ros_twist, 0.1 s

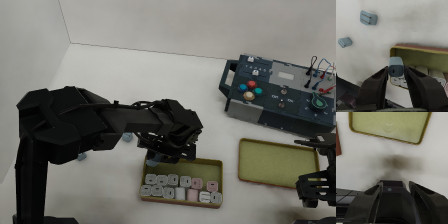R 105 -297 143, 0 0 -100, 1 -100 0, 52. L 244 79 83, 4 40 -92, -9 -91 -40, 29. Camera -110 44 820, 57 0 -82, 0 -100 0

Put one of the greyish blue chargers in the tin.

right_twist: {linear: {x: 0.000, y: 0.000, z: 0.000}, angular: {x: 0.00, y: 0.00, z: 0.00}}
right_gripper: {position: 0.052}
left_twist: {linear: {x: 0.013, y: 0.016, z: -0.030}, angular: {x: 0.00, y: 0.00, z: 0.00}}
left_gripper: {position: 0.015}
